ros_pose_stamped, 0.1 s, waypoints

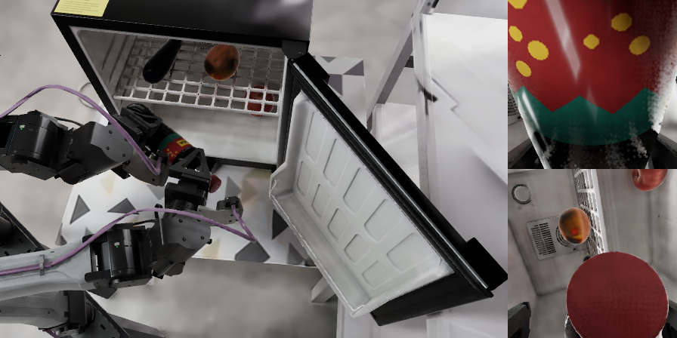R 354 -219 326, 84 49 -22, -26 1 -96, 78. L 354 -96 313, 79 7 -60, -60 0 -80, 61. Camera 184 -496 960, 34 28 -90, 64 -77 0
right_pose: {position: {x: 0.3539, y: -0.2192, z: 0.3262}, orientation: {x: -0.649, y: 0.437, z: -0.272, w: 0.560}}
right_gripper: {position: 0.0777}
left_pose: {position: {x: 0.3537, y: -0.0960, z: 0.3132}, orientation: {x: -0.646, y: 0.620, z: -0.292, w: 0.337}}
left_gripper: {position: 0.0609}

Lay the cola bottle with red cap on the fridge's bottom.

right_pose: {position: {x: 0.3373, y: -0.2462, z: 0.3262}, orientation: {x: -0.648, y: 0.459, z: -0.296, w: 0.531}}
right_gripper: {position: 0.0780}
left_pose: {position: {x: 0.3552, y: -0.0947, z: 0.3172}, orientation: {x: -0.654, y: 0.606, z: -0.298, w: 0.341}}
left_gripper: {position: 0.0201}
